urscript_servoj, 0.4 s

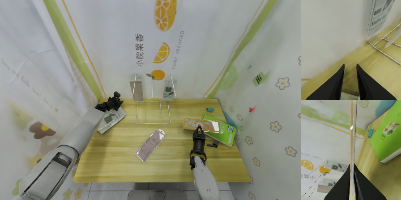R joints 23 1 1 96 -75 23 13, 487 -255 110, 95 -30 2, -7 -30 -95, 7. L joints 26 32 -36 -54 20 1 23, 749 289 52, 74 -43 -51, -58 -79 -18, 31. Torso joints -213. Base. Head 0 53. Camera 161 60 828, 61 -1 -79, -1 -100 0
servoj([0.4001, 0.0260, 0.0262, 1.6690, -1.3148, 0.3986, 0.2291]) # right
rq_move(235) # right
servoj([0.4592, 0.5587, -0.6262, -0.9449, 0.3560, 0.0238, 0.4004]) # left
rq_move(167) # left
set_torso([-0.213])
set_base([0.000, 0.000, 0.0000])
set_head([0.0000, 0.9265])

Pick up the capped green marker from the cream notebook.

servoj([0.3174, 0.0329, -0.0668, 1.7044, -1.5420, 0.4213, -0.1143]) # right
rq_move(255) # right
servoj([0.5920, 0.5847, -0.7683, -0.9237, 0.2079, 0.2189, 0.5233]) # left
rq_move(164) # left
set_base([0.000, 0.000, -0.0006])
